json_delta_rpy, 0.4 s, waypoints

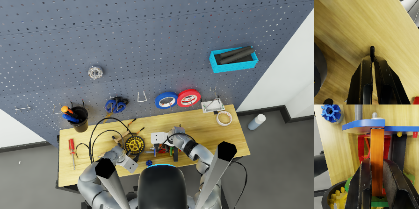R 290 -34 74, -3 34 -94, 100 -1 -4, 13. L 229 167 12, -3 -2 -100, -80 60 1, 4. Camera 6 17 1128, 43 -3 -90, -4 -100 1

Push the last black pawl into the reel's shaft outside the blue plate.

{"right": {"position": {"x": -2.4, "y": -1.7, "z": 21.6}, "rotation": {"roll": 0.4, "pitch": -0.9, "yaw": 3.6}, "grip": 0.00}, "left": {"position": {"x": 11.9, "y": -24.5, "z": 35.4}, "rotation": {"roll": -8.1, "pitch": -8.4, "yaw": -2.4}, "grip": 0.00}}
